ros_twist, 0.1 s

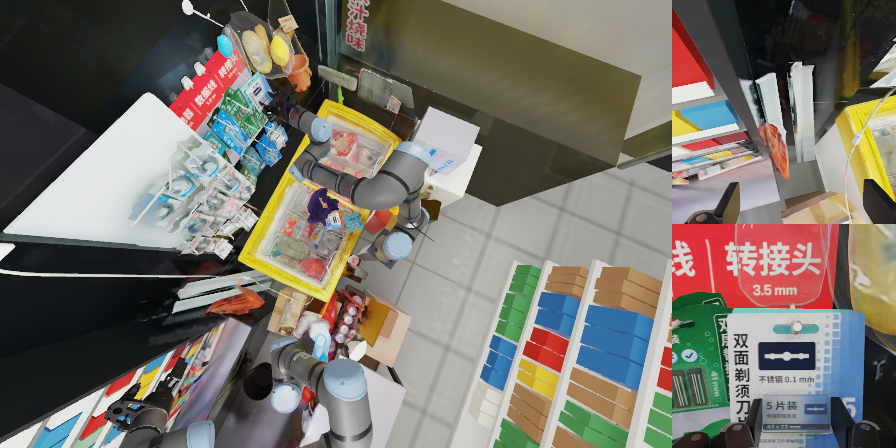R 804 -494 579, 98 2 -20, 2 -100 1, 52. L 375 442 594, 46 -3 -89, -1 -100 3, 87. Camera 172 -158 1378, 11 -13 -99, -79 -62 0

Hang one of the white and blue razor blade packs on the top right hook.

right_twist: {linear: {x: 0.009, y: 0.000, z: -0.001}, angular: {x: 0.00, y: 0.00, z: 0.00}}
right_gripper: {position: 0.012}
left_twist: {linear: {x: 0.000, y: 0.000, z: 0.000}, angular: {x: 0.00, y: 0.00, z: 0.00}}
left_gripper: {position: 0.087}
